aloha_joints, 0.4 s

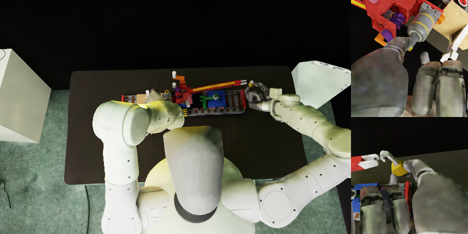R joints 105 -66 -47 88 117 -17 -29, 519 -325 158, 97 18 -18, 25 -85 47, 21, tips -30 -82 197, -27 -109 198, -15 -76 99, 4 -80 92, 22 -87 79. L joints 140 4 -66 112 44 -57 -19, 474 89 204, 40 -32 -86, 45 88 -12, 28, tips -34 86 195, -32 121 194, -12 79 97, 5 80 91, 24 86 80. Camera 3 52 1301, 32 -1 -95, -7 -100 -1
[2.447, 0.071, -1.156, 1.950, 0.766, -0.995, -0.324, 0.30, -0.034, 0.086, 0.195, -0.032, 0.121, 0.194, -0.012, 0.079, 0.097, 0.005, 0.080, 0.091, 0.024, 0.086, 0.080, 1.835, -1.151, -0.823, 1.530, 2.038, -0.297, -0.501, 0.22, -0.030, -0.082, 0.197, -0.027, -0.109, 0.198, -0.015, -0.076, 0.099, 0.004, -0.080, 0.092, 0.022, -0.087, 0.079]

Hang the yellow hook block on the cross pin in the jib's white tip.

[2.447, 0.071, -1.156, 1.950, 0.766, -0.995, -0.324, 0.32, -0.034, 0.086, 0.194, -0.032, 0.120, 0.193, -0.012, 0.079, 0.097, 0.005, 0.080, 0.091, 0.024, 0.086, 0.080, 1.776, -1.155, -0.766, 1.538, 2.135, -0.288, -0.498, 0.07, -0.030, -0.082, 0.197, -0.027, -0.109, 0.198, -0.015, -0.076, 0.100, 0.004, -0.080, 0.092, 0.022, -0.087, 0.079]
